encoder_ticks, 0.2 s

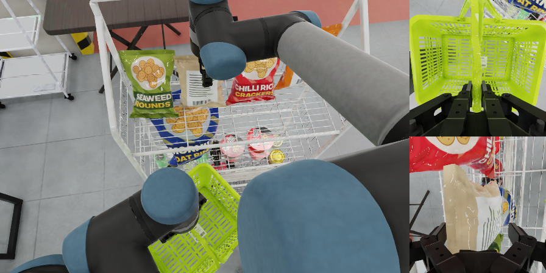R joints -176 -68 94 -124 -91 97, 634 -74 1053, 14 -1 -99, -99 6 -14, 85. L joints -247 -109 142 -123 -90 -102, 238 34 1006, 0 0 -100, 59 -81 0, 11. Camera 152 1 1651, 42 -7 -91, -15 -99 1
45,1275,3121,632,1013,3157,85,-757,811,3661,648,1021,882,11

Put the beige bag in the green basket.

46,1272,3105,673,1013,3157,85,-757,811,3661,648,1021,882,0
